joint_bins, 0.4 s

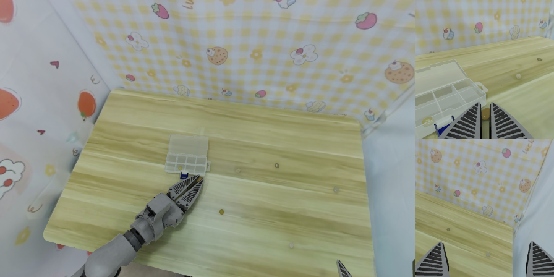R joints -155 1 6 -168 -16 -24 13, 370 -246 202, 94 3 -33, 13 -95 28, 118. L joints 101 46 10 -109 -34 13 -14, 551 149 15, 75 -53 -40, -58 -81 0, 12. Camera 391 56 707, 41 10 -91, 10 -99 -7

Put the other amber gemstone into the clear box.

128 128 128 128 128 128 128 251 130 130 125 123 126 131 129 20
